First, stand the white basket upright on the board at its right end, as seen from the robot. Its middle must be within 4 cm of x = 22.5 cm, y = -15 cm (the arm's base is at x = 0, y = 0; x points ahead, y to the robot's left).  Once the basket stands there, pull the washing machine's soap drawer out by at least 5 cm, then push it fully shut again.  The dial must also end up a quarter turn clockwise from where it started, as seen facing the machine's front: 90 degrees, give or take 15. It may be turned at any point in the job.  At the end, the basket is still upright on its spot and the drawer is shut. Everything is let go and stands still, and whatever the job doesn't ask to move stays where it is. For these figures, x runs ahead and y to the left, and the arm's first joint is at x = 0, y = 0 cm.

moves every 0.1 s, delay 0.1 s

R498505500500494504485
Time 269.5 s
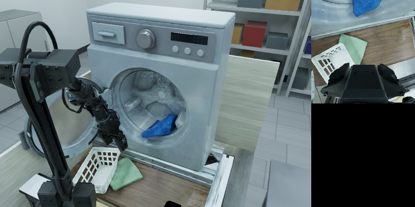C532 R475616383527596507424517563056

R497511501499490509485
R497514500499489511492
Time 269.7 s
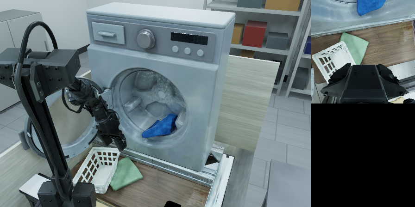C532 R473617384519598509415512552042

R499514499499490511500
R499516498498490511500
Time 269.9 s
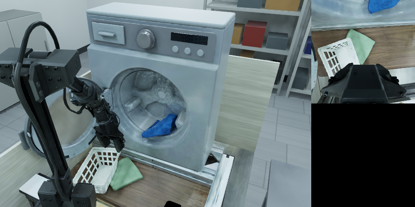C532 R472619384513599510411507545042

R499516498498490510500
R500516498498491510500
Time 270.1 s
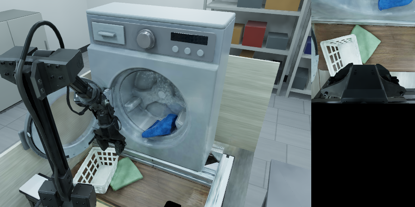C532 R471621383505599510407501536042

R500513499498493508500
R501512499498496507500
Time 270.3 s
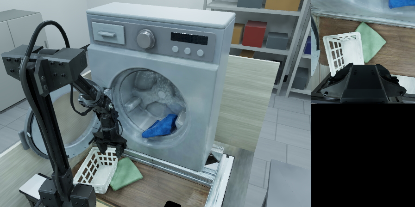C532 R470623383498600508404496529042

R502508500499499504500
R503507501499498504500
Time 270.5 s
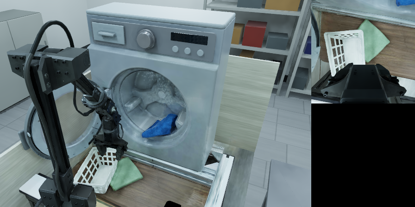C532 R470625383494600507403493525042

R501508501499495505500
R501510501499496506500
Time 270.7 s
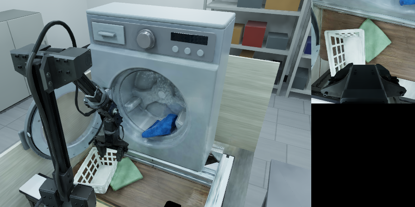C532 R470626382491599506403490521042

R501508501499497505500
R503506501499500503500
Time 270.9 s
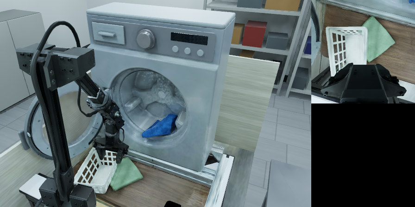C532 R469628382487599504402487517042

R503503501
R503502501
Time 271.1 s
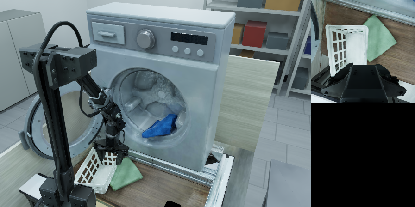C532 R469628382487599504402486516042

R503502502
R502502502
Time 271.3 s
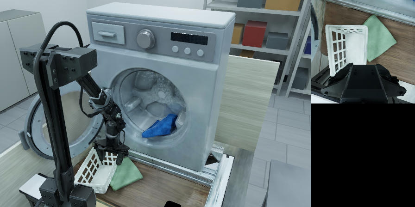C532 R469628382487599504402486517042

R501502501
R501500501
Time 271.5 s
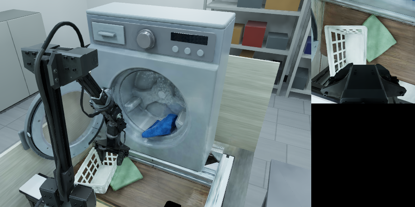C532 R470628382486599504403486518042

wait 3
R500508501
R500516502
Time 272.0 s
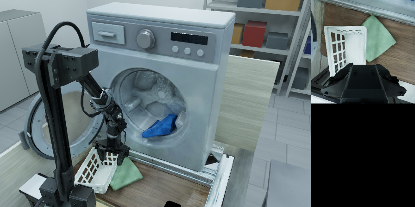C532 R470630382486599504403485518042

R499520501
R498520501
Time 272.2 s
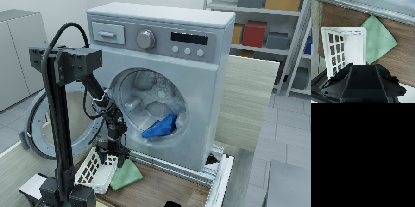C532 R470633383486599504403485518042

R498516501
R498512500
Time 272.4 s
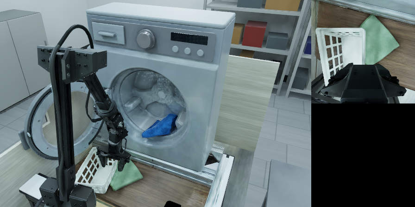C532 R470637383486599504403485519042

R498506501500500500460
R498502500500499500460
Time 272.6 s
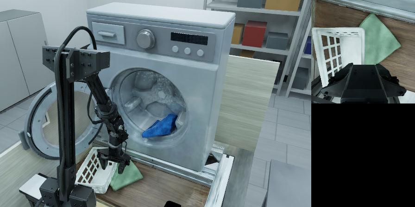C532 R470638382485599504403485520028

R499500501501499499472
R499500501500500499491
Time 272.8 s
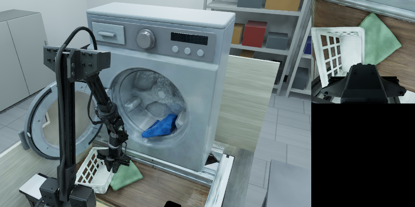C532 R469638383485599504403485519007

R500500500500500500493
R500500501501499500493
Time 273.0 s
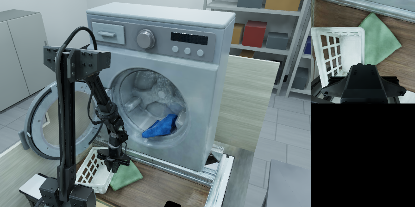C532 R469638383485599504403485519007

R500500501500500499493
R501495500
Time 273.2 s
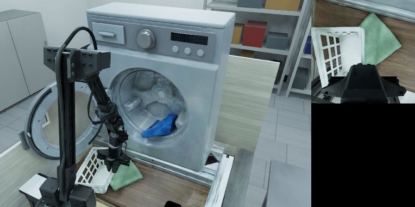C532 R469638383485599504403485519007

R503491499
R508489496
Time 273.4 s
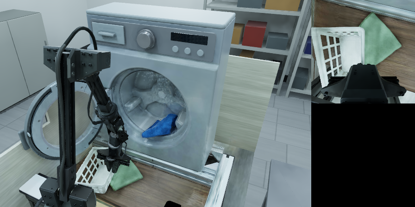C532 R470638383486599504403485520007

R514487494
R512490494
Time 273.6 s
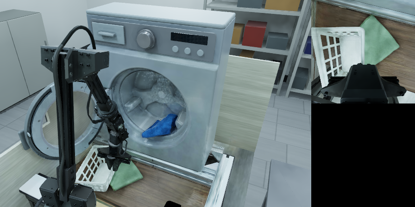C532 R472635383486599506403485521007

R510493495
R507495494
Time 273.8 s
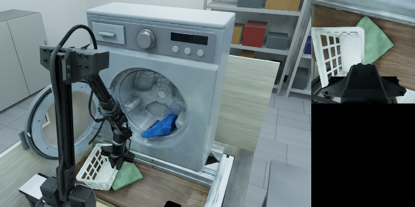C532 R474634382486599506403485521007

R507495493
R508494494
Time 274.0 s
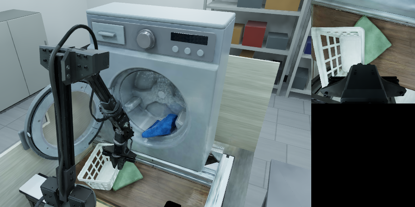C532 R475634382486599506403485521007

R505496496
R502498497
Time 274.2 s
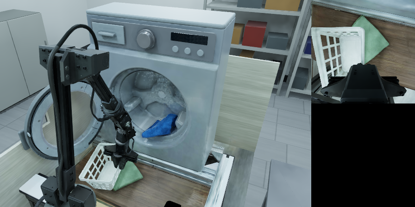C532 R476633381486599506403485521007

R500498497
R500498498
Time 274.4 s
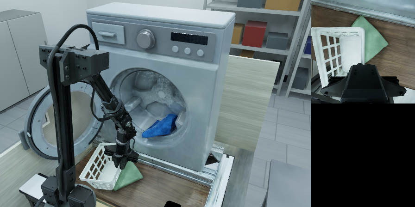C532 R476633381486599506403485521007

R501498498
R501498498
hold
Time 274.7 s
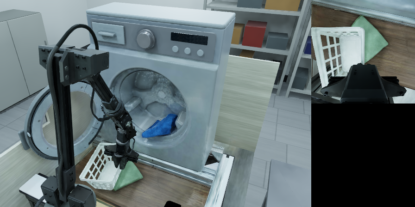C532 R476633381487599506403486521007

hold
hold
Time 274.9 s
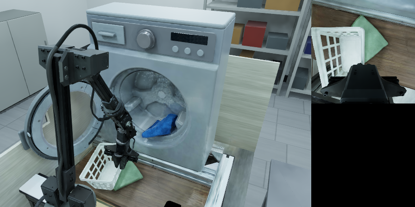C532 R476633381486599506403486521007

hold
R512500494500501501493
R523500489500503502493
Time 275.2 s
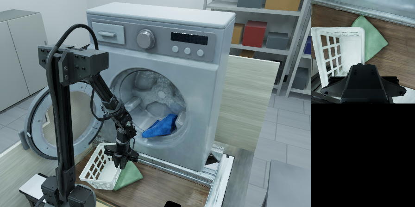C532 R477633380486599505403485518007

R531500485500507503493
R533500484500507503493
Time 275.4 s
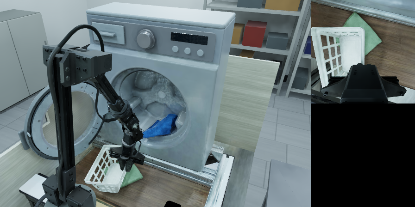C532 R483633377485599505403484520007

R531499488501507502493
R531500487500507503493
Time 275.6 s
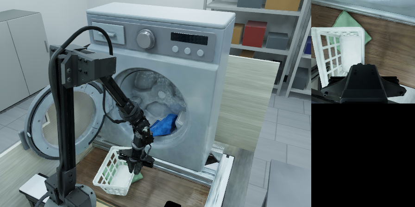C532 R490632375484599507404483524007

R532502486500506503493
R533503485500507503493
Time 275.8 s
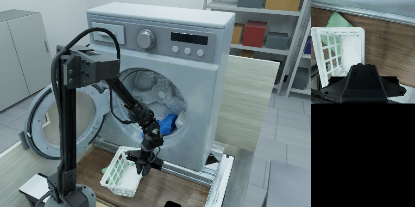C532 R497632372482598508406481527007

R532504484500507504493
R534504484500506504493
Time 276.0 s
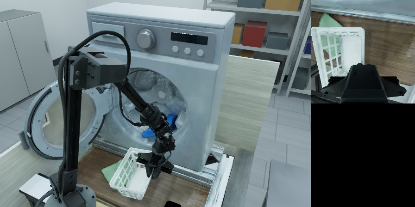C532 R502632370480598508407479530007

R534504484500506503493
R533507484499506503493
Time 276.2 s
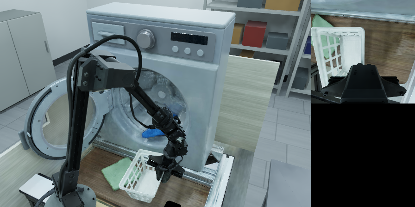C532 R511632367479597509409477534007

R532508485499506503493
R529509486500505503493
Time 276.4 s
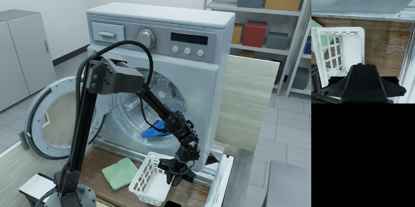C532 R517633364477597510410475537007

R518506490500503502493
R514507493500502501493
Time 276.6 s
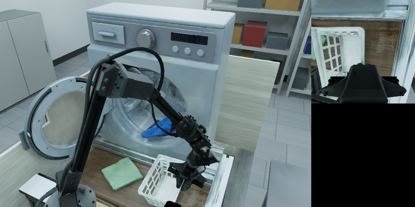C532 R520634363477597510411475539007

R513509494
R513510494500501502493
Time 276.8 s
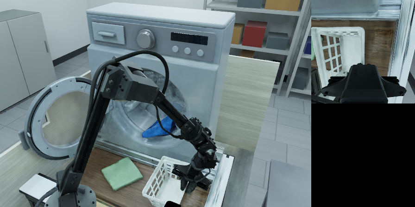C532 R523635362477597510411475538007

R510509494
R508507496500501501493
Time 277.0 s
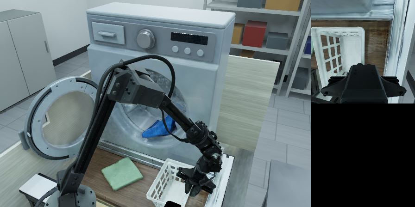C532 R525636361476597511412474539007

R505505498
R502507499
